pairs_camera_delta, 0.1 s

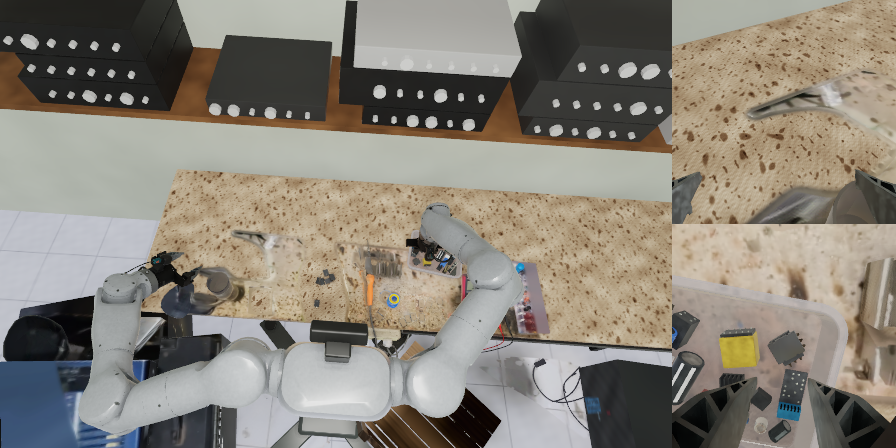R 312 110 1358, -3 48 88, -100 -6 1, 28. L -479 126 1222, 44 -29 85, 83 49 -26, 83. Camera 1324, 2 -47 -88

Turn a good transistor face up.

R: position x=-12 y=-3 z=+1 rotation rx=+0.0 ry=-0.4 rz=-0.5 grip=-1 | L: grip=+1
